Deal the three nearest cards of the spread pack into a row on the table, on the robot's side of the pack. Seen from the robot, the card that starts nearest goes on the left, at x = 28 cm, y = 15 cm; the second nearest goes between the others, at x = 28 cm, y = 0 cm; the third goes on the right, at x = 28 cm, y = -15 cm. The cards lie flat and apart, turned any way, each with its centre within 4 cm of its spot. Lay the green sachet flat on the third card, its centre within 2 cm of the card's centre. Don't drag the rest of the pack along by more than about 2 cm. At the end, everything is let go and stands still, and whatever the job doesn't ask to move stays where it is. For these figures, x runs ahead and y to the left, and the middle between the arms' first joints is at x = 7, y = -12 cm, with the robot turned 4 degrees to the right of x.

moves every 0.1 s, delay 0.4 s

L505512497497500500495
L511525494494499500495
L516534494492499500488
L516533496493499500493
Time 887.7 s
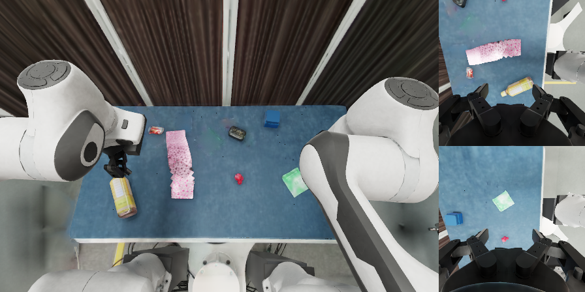C567 R566647290498600497492497400085e558561174 L441645300499600498494498400085e433560185

L513527496494499500494
L513528495494499500493
L515530495494499500492
L514530496494499500495
L513530497494499500493
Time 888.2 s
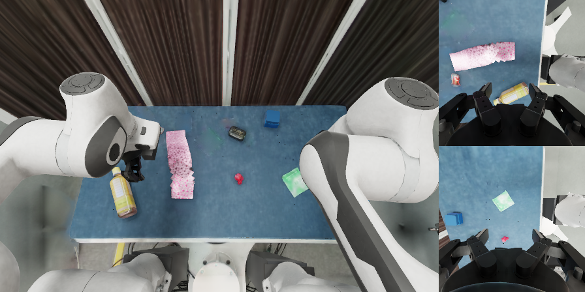C567 R566647290498600497492497400085e558561174 L447660297499599486496486401072e434557194

L513530496493499500493
L514531496493499500494
L514531498494499500492
L513531498494498500492
L512531497493498500492
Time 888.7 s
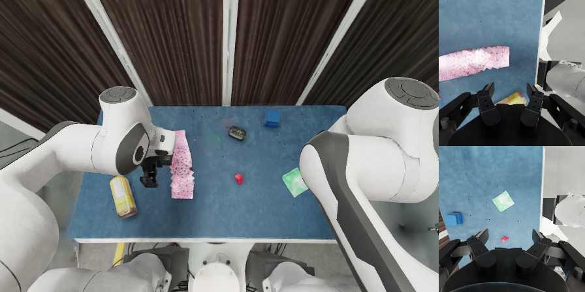C567 R566647290498600497492497400085e558561174 L453675293499596474497474404057e436554208

L512532498493499499492
L511528499494499499493
L509524499496500500495
L508519499497500500500
L505511500
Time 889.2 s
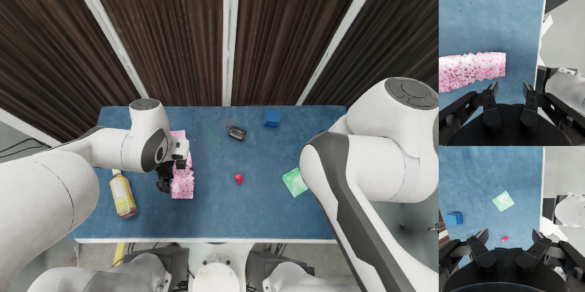C567 R566647290498600497492497400085e558561174 L459692291499592462499462408048e439554226

L503510501498499500495
L503510501498499500495
L504511500497500500495
L504509501
L503507501499500500500
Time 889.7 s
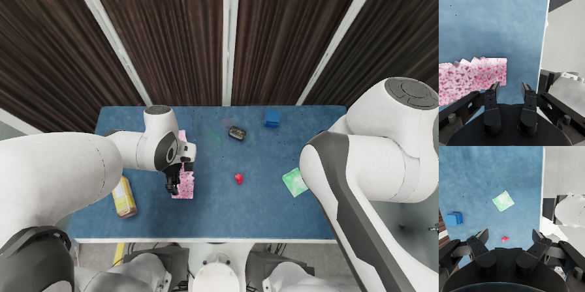C567 R566647290498600497492497400085e558561174 L462700290500590457500457410042e441556239

L502507500
L502508500498499500500
L503507501
L502504501
hold
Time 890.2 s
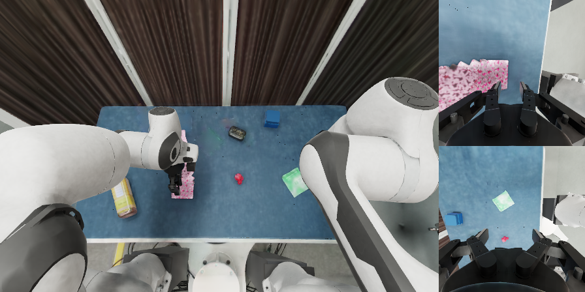C567 R566647290498600497492497400085e558561174 L463705290500589454500454411037e442558244

hold
hold
L502512492
L503525485
L502523487
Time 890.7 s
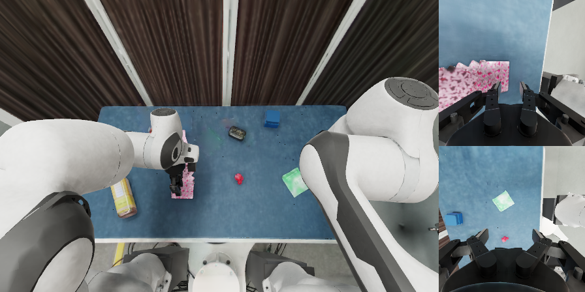C567 R566647290498600497492497400085e558561174 L463707290500588453501453412037e443559247

L501516497
L500510503
L500512501
L500513500
L500507496
L500504491
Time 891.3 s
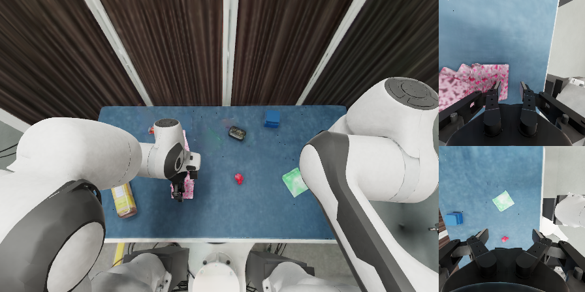C567 R566647290498600497492497400085e558561174 L464715286500588453501453412037e444561251

L499502486
L498502485
L497503486
L496503487
L496503487
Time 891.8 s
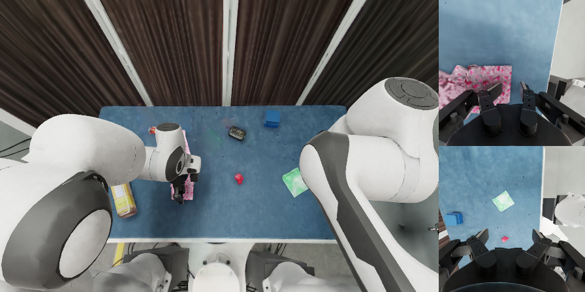C567 R566647290498600497492497400085e558561174 L464718283500588453501453412037e445562254

L495502487
L493501487
L491500487
L485500484
L481500481
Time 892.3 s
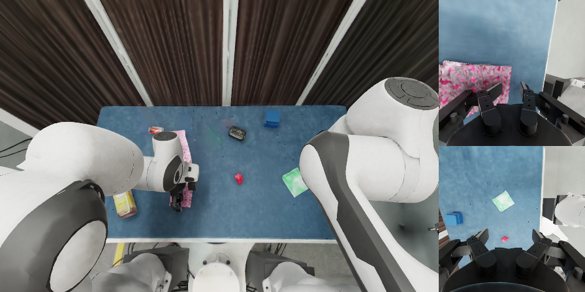C567 R566647290498600497492497400085e558561174 L462719276500588453501453412037e444561251

L474501479
L470501480
L480500489
L479500490
L475500488
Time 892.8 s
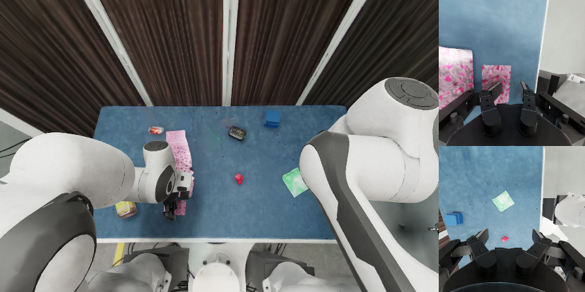C567 R566647290498600497492497400085e558561174 L454719267500588453501453412037e442559247

L477501489
L480501492
L482500494
L479500492
L481500493
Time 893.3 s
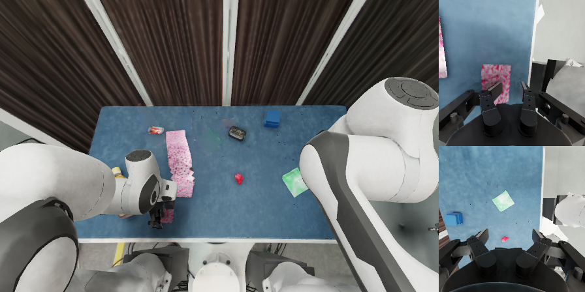C567 R566647290498600497492497400085e558561174 L442719260501588453501453412037e438557243

L492493497
L498487499
L500475500
L499469500
L499480499
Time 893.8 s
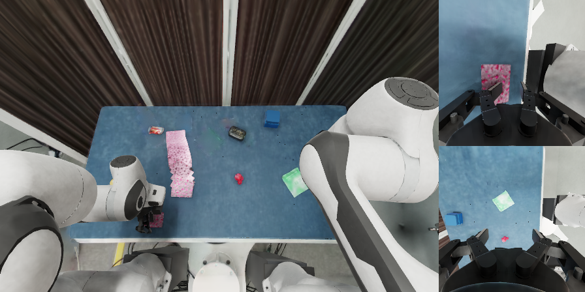C567 R566647290498600497492497400085e558561174 L435719258500588453501453412037e435556237

L499494498
L499504498
L499502501
hold
hold
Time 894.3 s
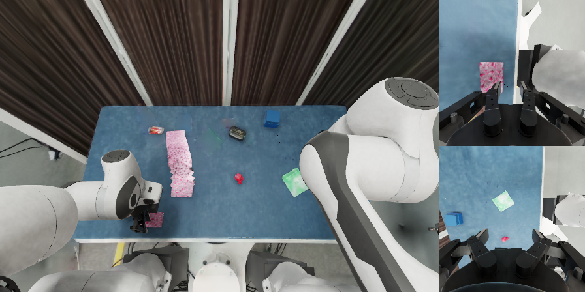C567 R566647290498600497492497400085e558561174 L435709258500588453501453412037e435553223

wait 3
L509500510
L517500520
L526500527
L527501527
L522501522
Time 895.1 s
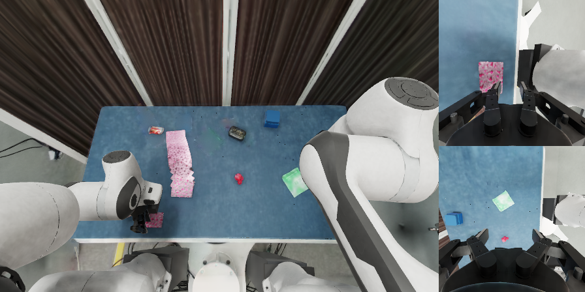C567 R566647290498600497492497400085e558561174 L435709259500588453501453412037e435554226

L521501522
L523500524
L523500523
L522501521
L518501518
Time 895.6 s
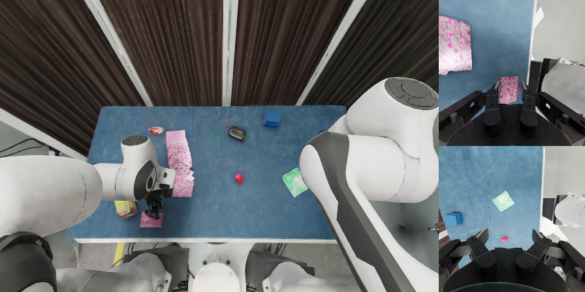C567 R566647290498600497492497400085e558561174 L446709272500588453501453412037e438555235

L516501517
L514500513
L509501507
L508501506
L508501506
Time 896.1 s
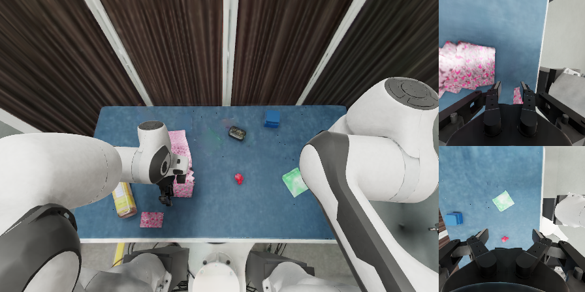C567 R566647290498600497492497400085e558561174 L456709283500588453501453412037e441557243

L509501507
L508501505
L507501505
L507500505
L508500505
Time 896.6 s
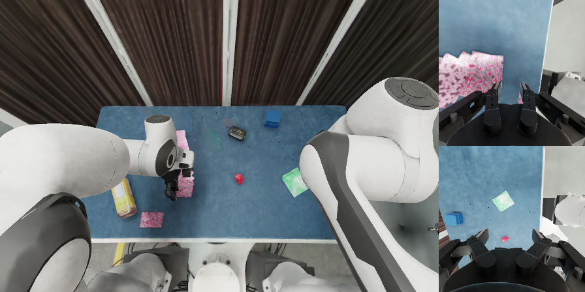C567 R566647290498600497492497400085e558561174 L460709287500588453501453412037e442558246

L506501502
L503501500
hold
hold
hold
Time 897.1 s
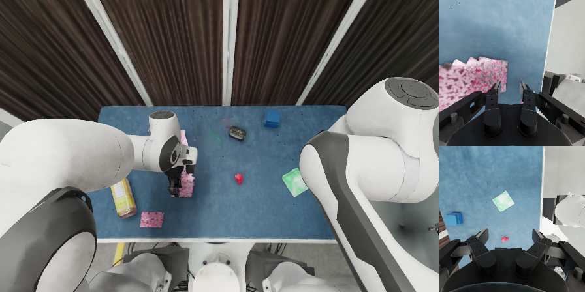C567 R566647290498600497492497400085e558561174 L462709289500588453501453412037e443559248

hold
L503509498
L505518496
L504523496
L502520499
L500511501
L500508501
L500507495
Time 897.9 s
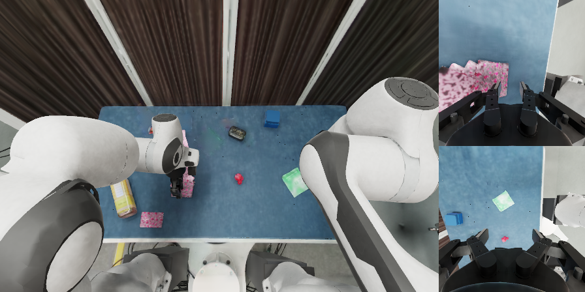C567 R566647290498600497492497400085e558561174 L463715288500588453501453412037e444561251

L500505490
L501502486
L502501485
L502501485
L501502485
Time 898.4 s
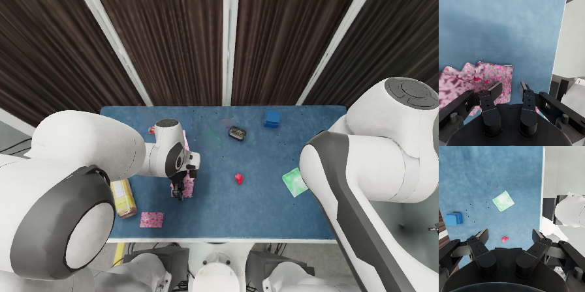C567 R566647290498600497492497400085e558561174 L463719286500588453501453412037e445563255

L501502485
L502502485
L503501484
L503500483
L505500477
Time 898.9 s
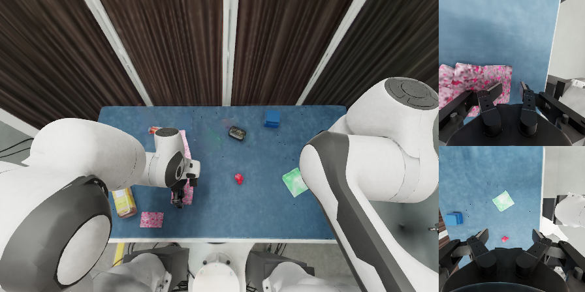C567 R566647290498600497492497400085e558561174 L464719279500588453501453412037e445561252

L506500473
L508501470
L509501472
L509500479
L507500484
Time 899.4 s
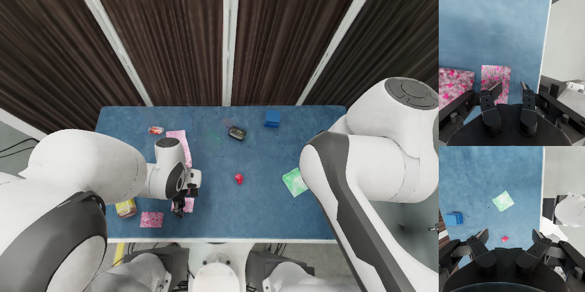C567 R566647290498600497492497400085e558561174 L465719269500588452501452412037e446560248

L503493492
L501486497
L500475500
L500469500
L499480499
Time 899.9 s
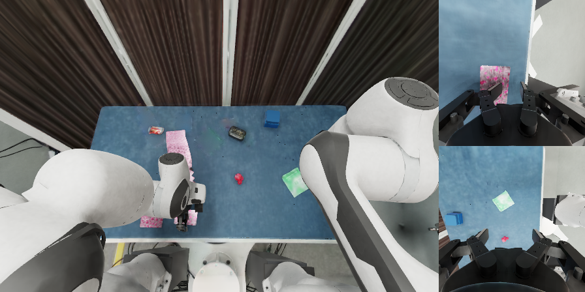C567 R566647290498600497492497400085e558561174 L469719259500588453501453412037e447557240

L499494499
L499504499
L500503500
hold
hold
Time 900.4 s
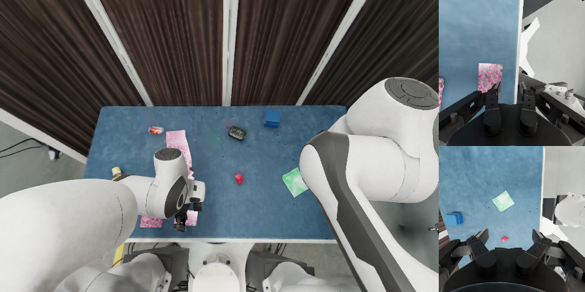C567 R566647290498600497492497400085e558561174 L469709259500588453501453412037e444554228

hold
L498499514500495500500
L496499528500489500500
L494500538499486499500
L494502536499487500500
L497501528500490500500
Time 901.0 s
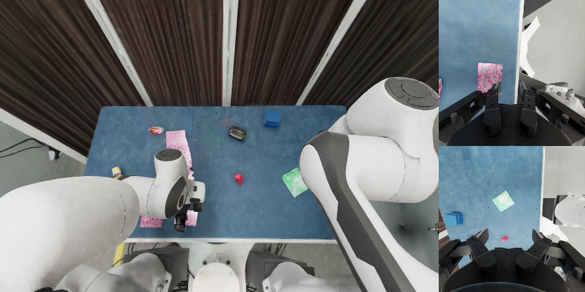C567 R566647290498600497492497400085e558561174 L469709260501588453503453412037e444555231

L498500526500491500500
L497500524499490500500
L497501524499491500500
L498501519499493500500
L499501509500496500500
